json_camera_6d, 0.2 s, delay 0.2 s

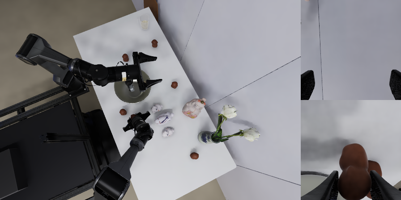R -93 99 888, -32 -19 93, -82 55 -17, 35. L 22 -120 623, 95 -15 27, -21 -95 22, 88. Camera 953, 0 -23 -97
{"right": {"position": [-0.093, 0.099, 0.888], "rotation": [0.474, 0.817, 0.328, -0.820, 0.546, -0.174], "gripper": 0.035}, "left": {"position": [0.022, -0.120, 0.623], "rotation": [-0.223, 0.266, 0.938, -0.211, -0.952, 0.220], "gripper": 0.088}}

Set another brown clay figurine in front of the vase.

{"right": {"position": [-0.093, 0.094, 0.879], "rotation": [0.474, 0.812, 0.341, -0.816, 0.550, -0.175], "gripper": 0.000}, "left": {"position": [0.022, -0.120, 0.622], "rotation": [-0.223, 0.266, 0.938, -0.211, -0.952, 0.220], "gripper": 0.088}}
